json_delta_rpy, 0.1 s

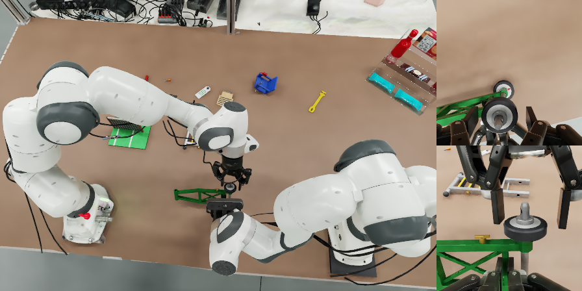R 52 -14 71, 71 3 -70, 4 -100 0, 9. L 92 -39 123, -47 -5 -88, -20 -97 16, 65. Camera -186 -4 1162, 39 2 -92, 8 -100 1

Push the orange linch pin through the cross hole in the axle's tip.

{"right": {"grip": 0.00}, "left": {"position": {"x": 19.2, "y": 10.4, "z": 2.2}, "rotation": {"roll": 1.8, "pitch": -0.8, "yaw": 3.2}}}
